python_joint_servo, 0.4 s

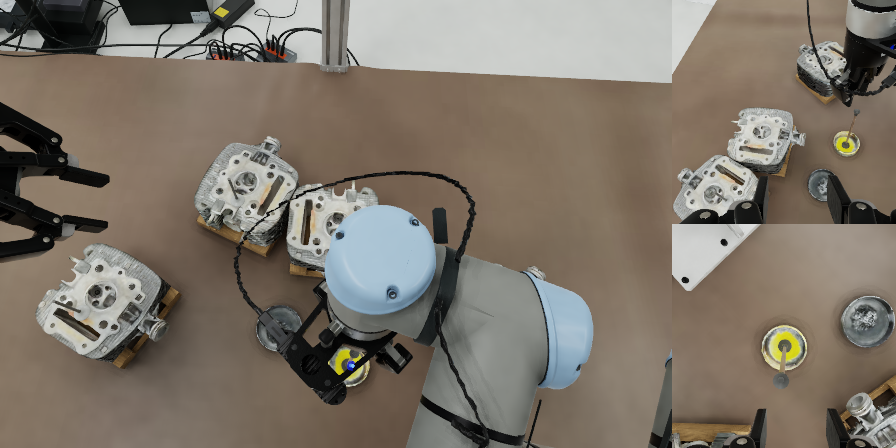R joints 25 -44 119 -123 106 -65, 305 -70 251, -1 -1 -100, 68 74 -1, 43. L joints -58 -108 -135 -111 -135 2, 382 196 473, 18 -65 -74, -98 -16 -10, 44. Camera 210 -29 846, 40 -1 -92, 4 -100 3
right.servo_j([0.441, -0.761, 2.077, -2.151, 1.851, -1.128])
right.gripper.move(0.043)
left.servo_j([-1.007, -1.892, -2.365, -1.935, -2.351, 0.043])
left.gripper.move(0.044)

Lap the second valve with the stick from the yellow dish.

right.servo_j([0.412, -0.780, 2.093, -2.141, 1.832, -1.071])
